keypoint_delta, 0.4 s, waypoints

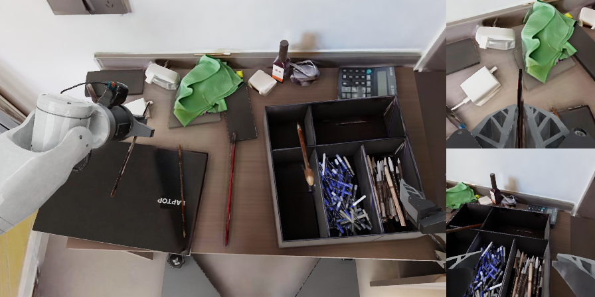R 300 607 174, -21 59 78, 97 1 25, 79. L -235 705 357, 21 85 48, 93 -2 -37, 5. Camera 843, -7 93 37, 100 7 0

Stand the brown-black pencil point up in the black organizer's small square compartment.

L602434553505457555512459548
